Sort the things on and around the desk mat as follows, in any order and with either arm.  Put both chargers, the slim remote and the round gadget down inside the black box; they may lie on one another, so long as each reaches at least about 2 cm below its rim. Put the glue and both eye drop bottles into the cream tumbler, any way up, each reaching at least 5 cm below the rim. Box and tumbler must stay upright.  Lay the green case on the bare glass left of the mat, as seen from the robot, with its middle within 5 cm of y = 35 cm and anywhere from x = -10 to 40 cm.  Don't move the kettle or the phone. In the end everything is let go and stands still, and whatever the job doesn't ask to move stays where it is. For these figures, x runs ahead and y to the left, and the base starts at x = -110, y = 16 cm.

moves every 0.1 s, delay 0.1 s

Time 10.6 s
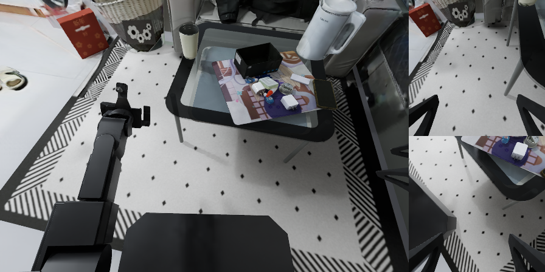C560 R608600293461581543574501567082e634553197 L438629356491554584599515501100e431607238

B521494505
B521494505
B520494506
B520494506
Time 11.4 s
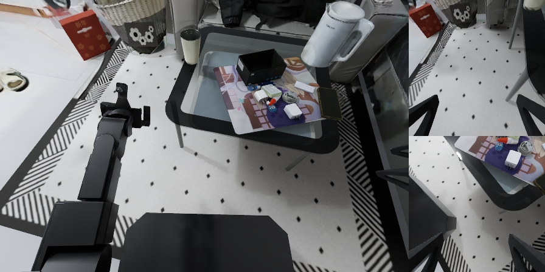C560 R608601291461581543574501567082e635555195 L438631354491554584599515501100e432608236

B520494505
B520494506
B520494506
B520493506
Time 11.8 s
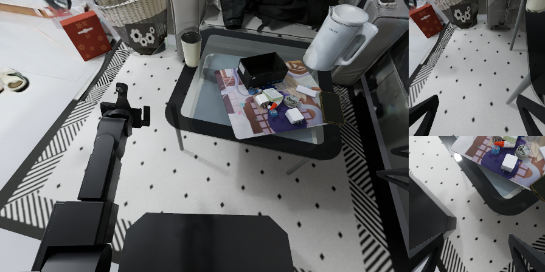C560 R609599292461581543574501567082e636553197 L438629355491554584599515501100e433606237

B520493505
B520493505
B520493505
B520494505
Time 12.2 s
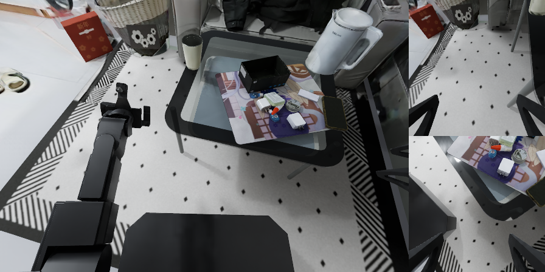C560 R612602292461581543574501567082e638555197 L441631355491554584599515501100e435609237

B520494505
B520494505
B520493506
B520493506
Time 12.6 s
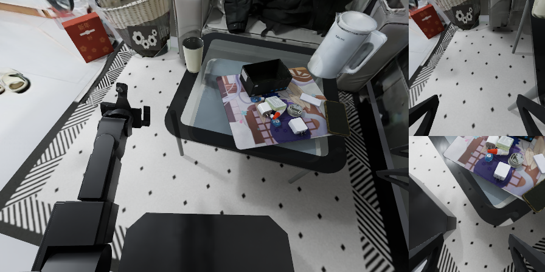C560 R607600291461581543574501567082e634553196 L437629354491554584599515501100e431607236

B520493506
B521493505
B521494505
B521494505
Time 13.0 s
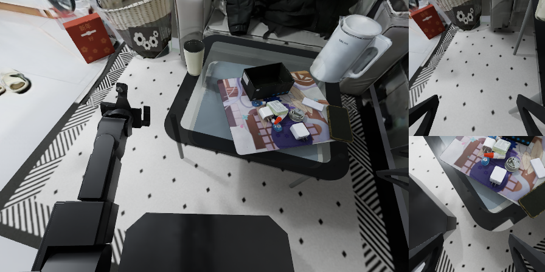C560 R607602289461581543575501566082e633555193 L438631353492554584599515500100e431609236

B520494505
B520494505
B520493505
B520493506
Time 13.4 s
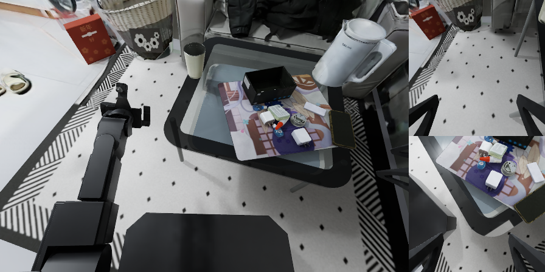C560 R609600292461581543574501567082e636553197 L439629354491554584599515501100e433607236

B520493506
B520493506
B520494505
B520494505
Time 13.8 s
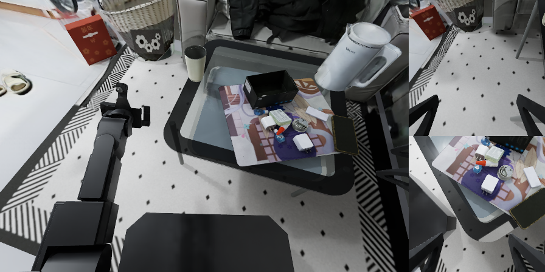C560 R607602294460581543574501568082e635555199 L437631355490554584599515502100e432609238

B520494505
B520494505
B520493505
B520493505
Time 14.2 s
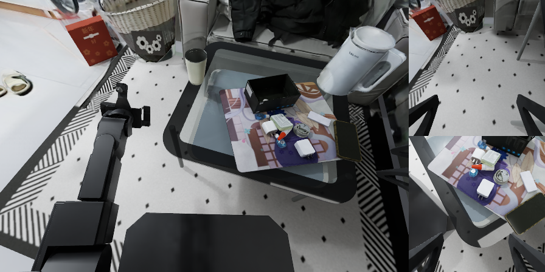C561 R608598286460581543574501567082e635552191 L437628348491554584599515501100e432605230

B520493506
B520493506
B520494505
B520494505
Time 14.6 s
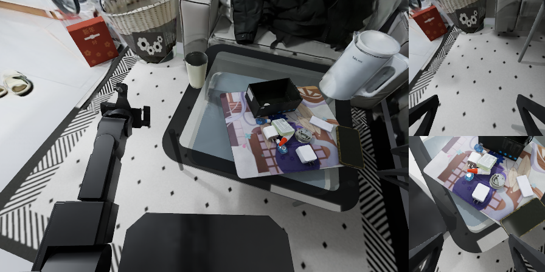C560 R609600292460581543574501567082e637554197 L439630354491554584599515501100e434608237

B520494505
B520494505
B520494506
B520494505
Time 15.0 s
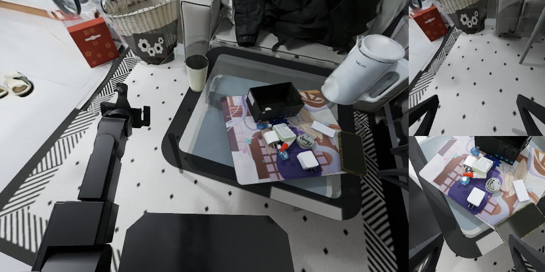C561 R611594289461581543574501567082e638548194 L440624351491554584599515501100e435601234

B520494505
B520494506
B520494505
B521494505
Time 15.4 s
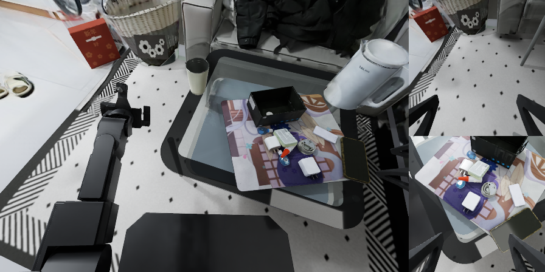C560 R607597289460581543574501567082e634550193 L436626350491554584599515501100e431604233

B521494506
B521495506
B521495505
B520495505
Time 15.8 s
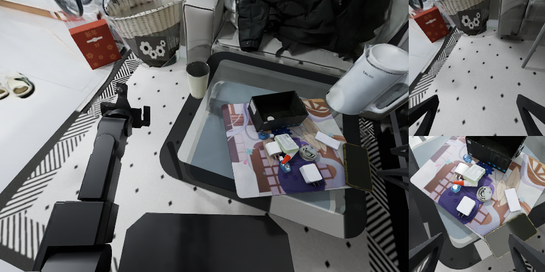C561 R609601290461581543574501567082e635554195 L439630353491554584599515501100e433608236

B520495505
B520495505
B520495506
B521496506
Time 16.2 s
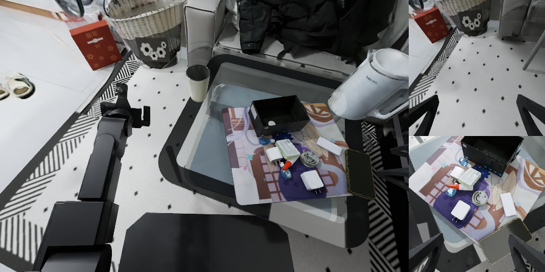C560 R607598294461581543574501567082e634551199 L437628357491554584599515501100e431605240

B521496505
B521496505
B521496505
B521496505
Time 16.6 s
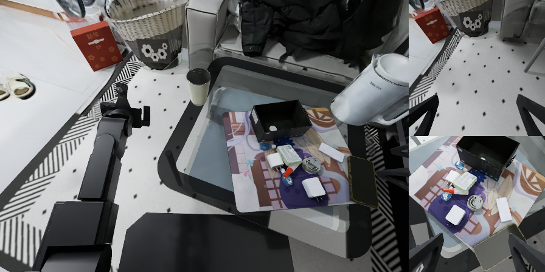C561 R609599290461581543575501567082e636552195 L439628354491554584599515500100e433606236

B521496505
B521496506
B521495506
B521495506
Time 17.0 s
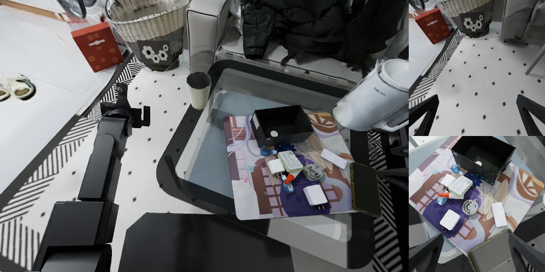C561 R608600290461581543574501567082e635553194 L438629352491554584599515501100e432607235

B520495505
B520496505
B520496505
B516497504
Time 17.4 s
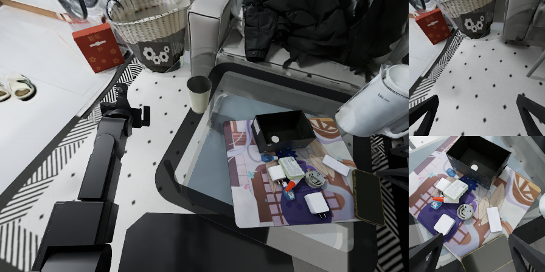C560 R608600294460581543573501568082e636553199 L437629355490554584599515502100e432607237

B511498502
B507499501
hold
hold
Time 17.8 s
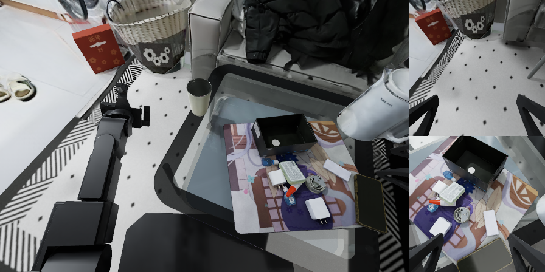C560 R606599288461581543574501567082e633553194 L436629351491554584599515501100e430606233

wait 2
R501509503498498497500
R502517506495497495500
R504528510492495493495
R506533513491494490495
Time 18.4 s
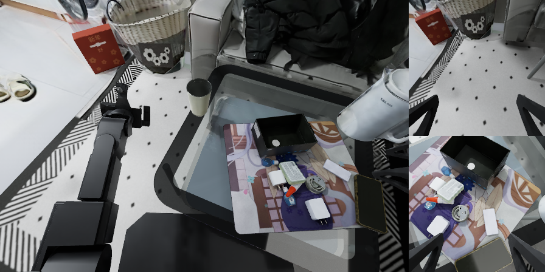C560 R607605290464585538572500569080e634553198 L436629351491554584599515501100e430606233

R506528511493496492500
R505528509493496493500
R507533510491495491500
R505529510492496492500
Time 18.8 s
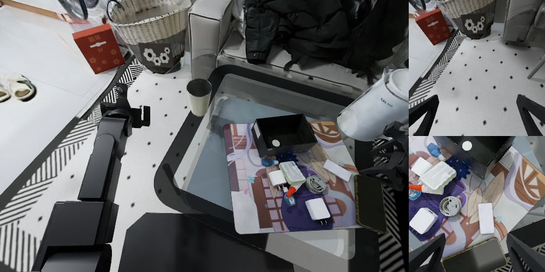C560 R609617294472592526567500574077e636555209 L436629351491554584599515501100e430606233

R505529510494496493494
R504532507494496493494
R500529507494498496500
R496526504495498498500
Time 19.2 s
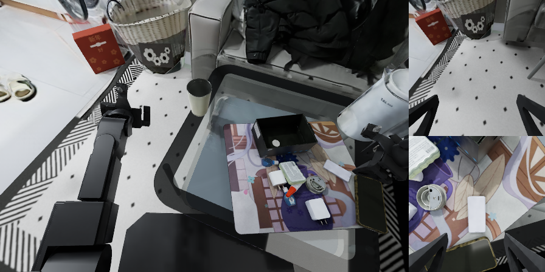C560 R612626298480596518564499577070e635559217 L436629351491554584599515501100e430606233

R499522503497498497500
R498519503498499498500
R496516502
R495511501498499500500
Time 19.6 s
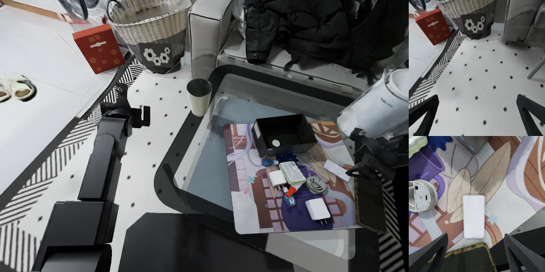C560 R613632299484598515563498578070e634562221 L436629351491554584599515501100e430606233

R496510501
R496510501
R495512501
R495512500
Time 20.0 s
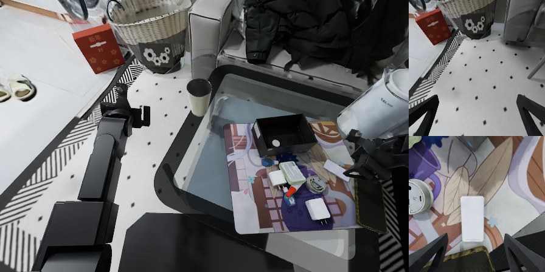C560 R614635299484598514563499578070e633564222 L436629351491554584599515501100e430606233

R495511501
R495508500
R495506500
R495504500
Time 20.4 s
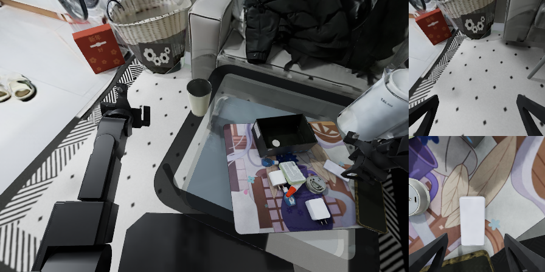C560 R614636299484598514563499578070e632565222 L436629351491554584599515501100e430606233

R495504500
R495504500
R495504500
R495504500
R496503500
R498501501
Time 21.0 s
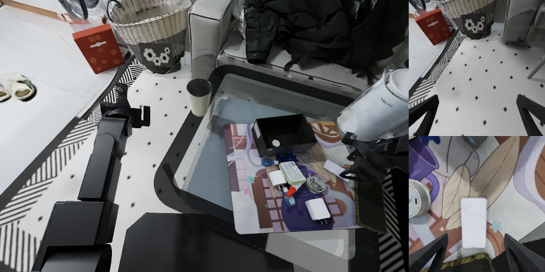C560 R612637299484598513562500578070e632565223 L436629351491554584599515501100e430606233

hold
hold
hold
hold
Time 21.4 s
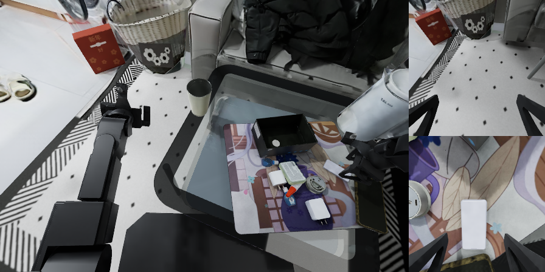C560 R612637299484598513562500578070e632566223 L436629351491554584599515501100e430606233

R499503500
R498506500
R497508500
R497508500
R498507501
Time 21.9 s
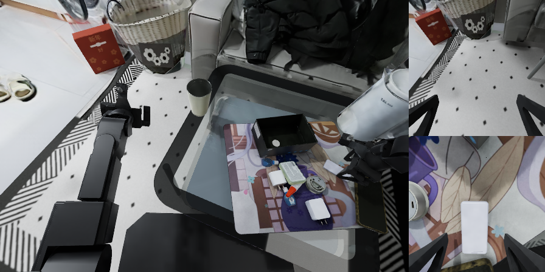C560 R612640299484598513562499578070e631567223 L436629351491554584599515501100e430606233

R498505501
R499505501
R499507501
R500508501
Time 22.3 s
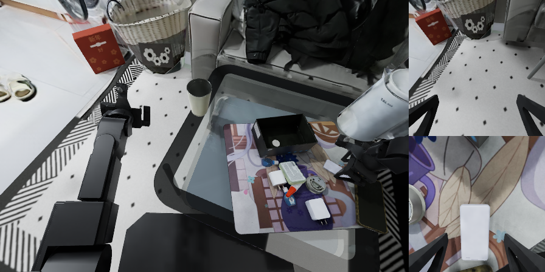C560 R612642299484598514562499578070e630568224 L436629351491554584599515501100e430606233

R499508500
R500507499
R500505500
R499505500
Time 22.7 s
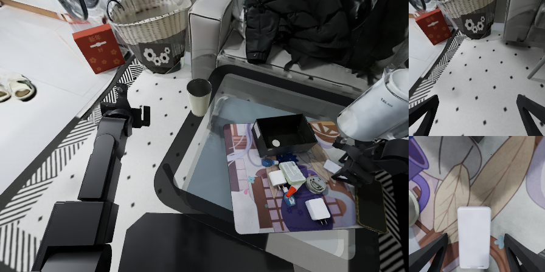C560 R611645299484598513562499579070e629569224 L436629351491554584599515501100e430606233

R499507500
R500500500
R500500500500500500500
R499500500
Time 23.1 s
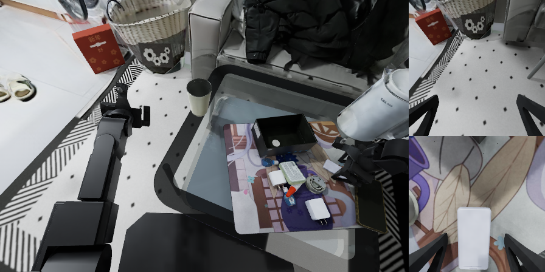C560 R611645300484598514561499579071e629569225 L436629351491554584599515501100e430606233

R500500499
R500500499
hold
R500500499500500500460
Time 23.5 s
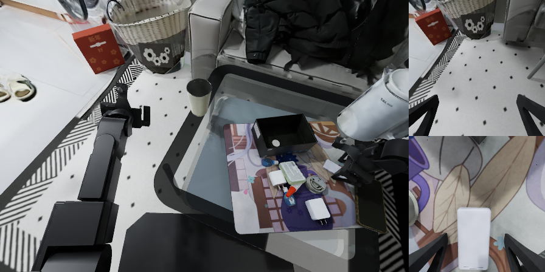C560 R611645300484598514561499579071e629569225 L436629351491554584599515501100e430606233

R500500499500500500460
R501499500500501500469
R501500500500501500489
R501499500500500500489
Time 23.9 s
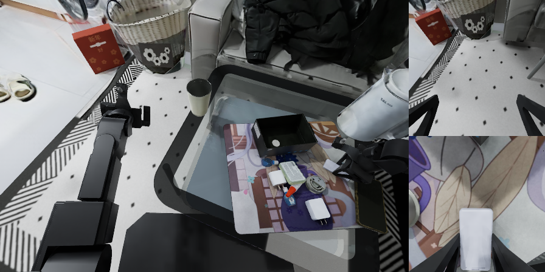C560 R611645300483598514561499580037e629569225 L436629351491554584599515501100e430606233

R501499500500500500489
R501488500
R501477500
R500463502502501500490
R501454504
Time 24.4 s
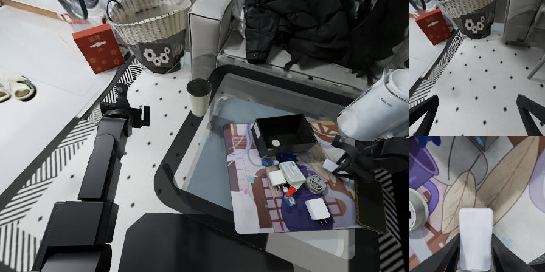C560 R608640299481598511562503578037e630568224 L436629351491554584599515501100e430606233

R497451511503506498490
R487452519503511498490
R473463523503511500490
R469470527504513501490
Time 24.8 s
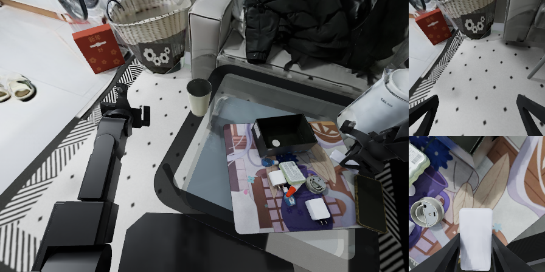C560 R607627303489599512573500568037e631566225 L436629351491554584599515501100e430606233

R471480522505509503490e497503513
R468485518504508503490e498501514
R474486516500511499490
R477484517502507500490
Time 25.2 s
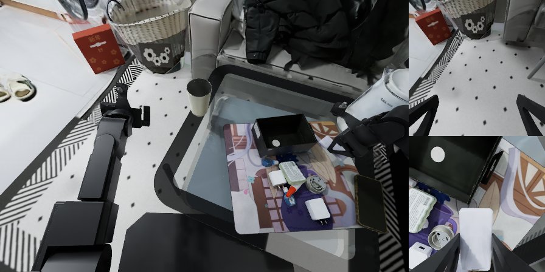C560 R599622311491598515586500552037e629569230 L436629351491554584599515501100e430606233

R469487519503508502490e493505519
R469490517501513501490e492505524
R475488514502506500490
R471488517503507501490
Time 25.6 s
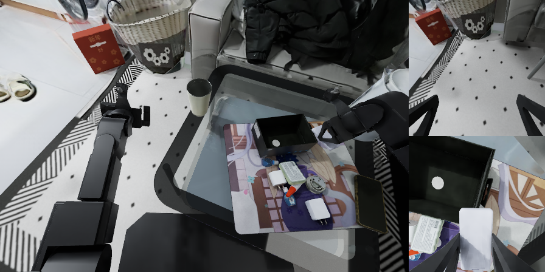C560 R589618319492598519592500538037e625572238 L436629351491554584599515501100e430606233

R470492517501513500490e486508527
R469491516502508503490e493499526
R474499514502505500490
R478511514500511500490
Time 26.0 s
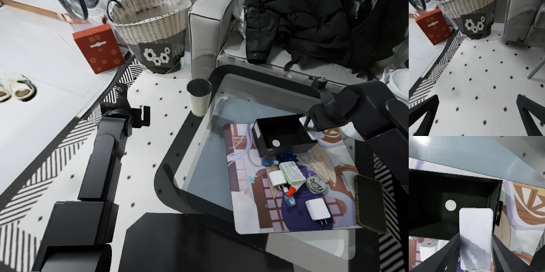C560 R582617326497598521598498522037e620575247 L436629351491554584599515501100e430606233

R476525510499507502490e484509518
R485532505499503502490e493502512
R503534498498502499490
R509531498498502499490
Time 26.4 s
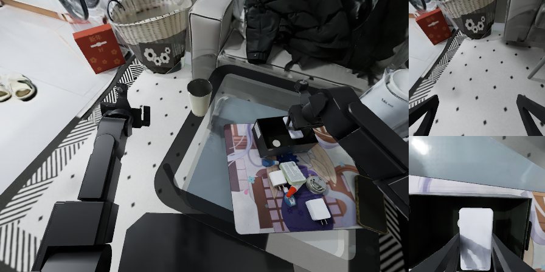C560 R575627331496597523599500515037e617578252 L438629352491554584599515500100e432606234

R506521495
R503522492497501500490
R500522494e501498501
R499524493e501498502
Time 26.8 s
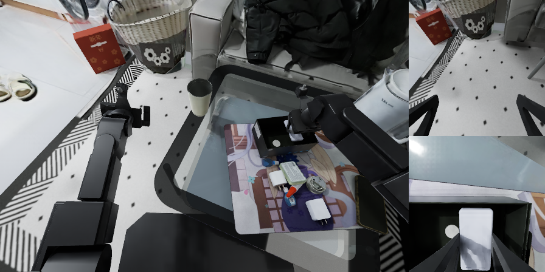C560 R577634331496597523599500514037e617579252 L438629352492554584599515500100e432606234

R503518493497500499490
R505509499
R504508499
R502509498
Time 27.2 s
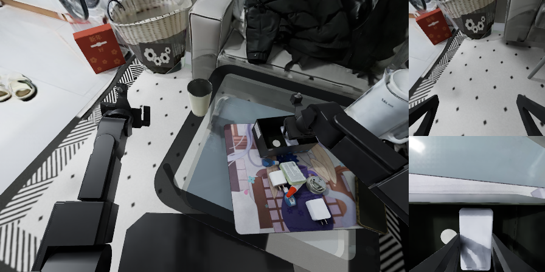C560 R578640330498598521599499514037e616579252 L438629352492554584599515500100e432606234

R500510497
R499510497
R499511496e500499502
R499508496e501498502
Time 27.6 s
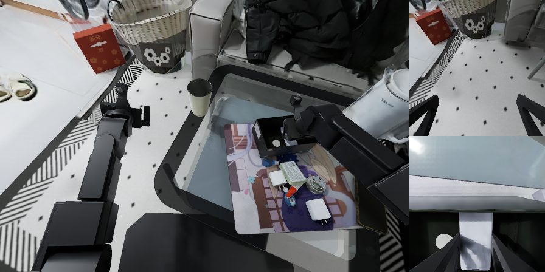C560 R577643330497598522599500514037e616579253 L438629352492554584599515500100e432606234

R501504497
R504500500
R504500500
R503500499
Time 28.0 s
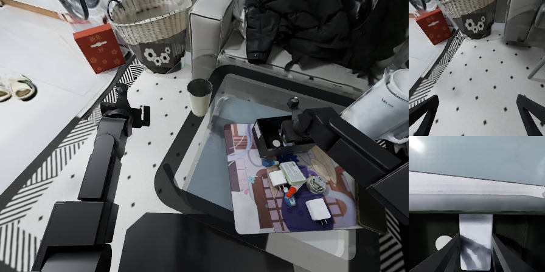C560 R577644329497598521599500515037e616579253 L438629352492554584599515500100e432606234

R503500499
R503500499
R503499499
R503500499
R503500499
R503500499
R503500499
R503500499
R502500499
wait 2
R500500499500500500514
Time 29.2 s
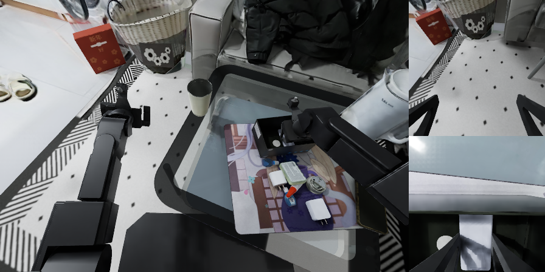C560 R577644329497598521599500514037e616579253 L438629352492554584599515500100e432606234

R500500499500500500512
R500500500500500500510
hold
hold
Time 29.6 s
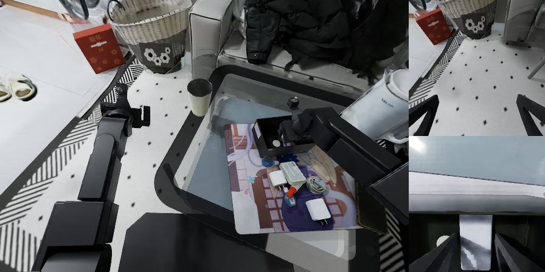C560 R577644329497598521599500514048e616579253 L438629352492554584599515500100e432606234

hold
R500489499
R500478499
R499463502
R500452505503499500500
R500448506504499501500
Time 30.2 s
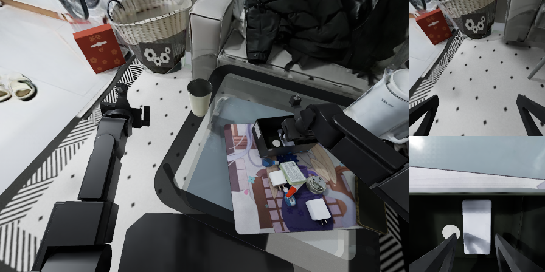C560 R577636327498599517599500514048e618576254 L438629352492554584599515500100e432606234

R499448505504499501500
R503452492503499500507e521473500
R505455481502499500507e527468495
R509474468500497498510
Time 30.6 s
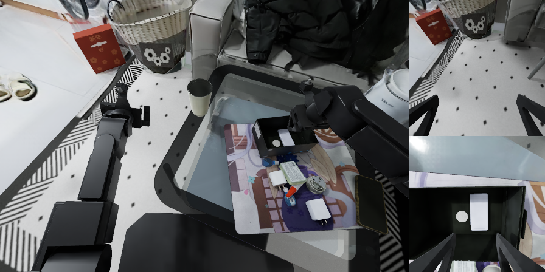C560 R578619325498598518599500512054e623570253 L438629352491554584599515500100e432606234

R502493462498497500507
R499506458496497500500
R503507458496498500507e517482483
R506504461498499499507e518477485
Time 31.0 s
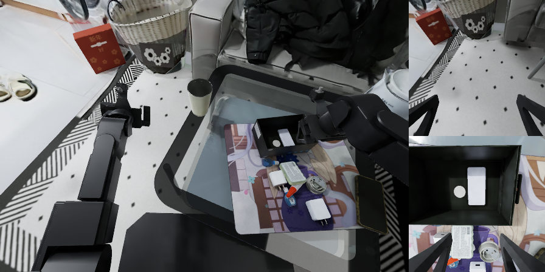C560 R579620311496599514599502512063e630564247 L438629352492554584599515500100e432606234

R508504459497497497504
R502505459497497500507
R501509455495498500507
R504507457496499499505
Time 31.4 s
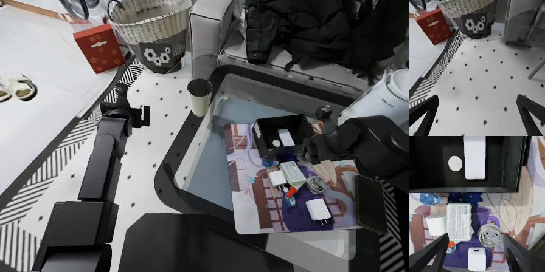C560 R582623297499600509599500513072e635558240 L438629352492554584599515500100e432606234

R504506459497498500500e511483485
R503506457496498500500e511482486
R506505457495498499500
R502508461496498500500
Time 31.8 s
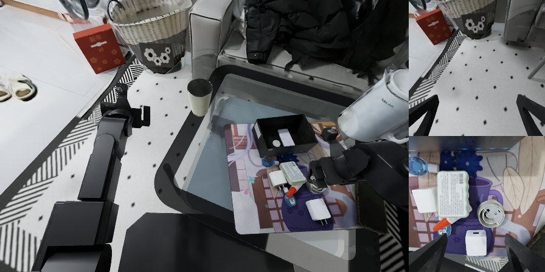C560 R584626283500600506599500513072e638553235 L438629352492554584599515500100e432606234

R502510465496498500500
R501509472497498500500
R501506476497498500500
R500504481
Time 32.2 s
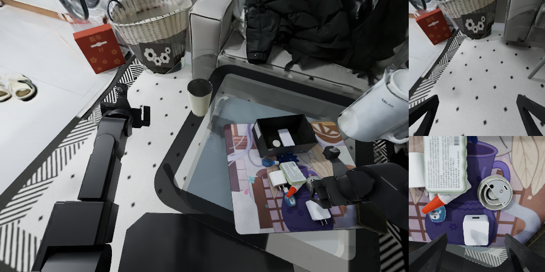C560 R585631274500600502599500514072e639552231 L438629352492554584599515500100e432606234

R500505486
R499506490
R499507492
R500508492
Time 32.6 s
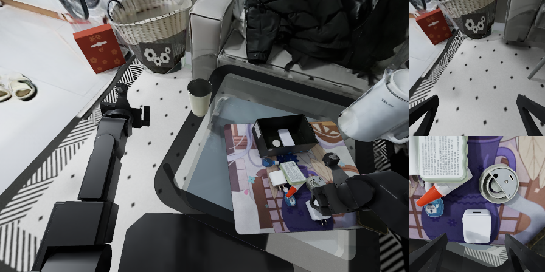C560 R585633271499600502599500515072e640552230 L438629352492554584599515500100e432606234

R501509493
R501509492498500499500
R501509493
R500506495
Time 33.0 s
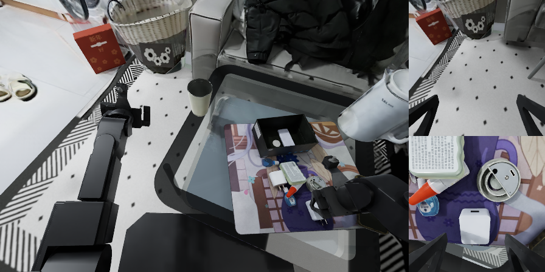C560 R587635270501600501599499514072e639552229 L438629352492554584599515500100e432606234

R499504496
R497503497
R497503496
R497503497
R496502497
R496502497
R496502497
R496502497
R496502497
R496502497
R496502497
